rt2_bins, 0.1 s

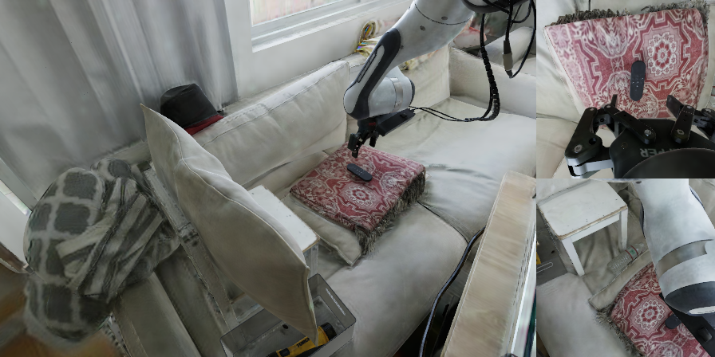R 543 -285 251, -1 -2 -100, 24 97 -3, 88. Camera 253 535 925, 49 -52 -69, -77 -64 -6

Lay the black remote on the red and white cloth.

0 128 128 128 128 128 128 0
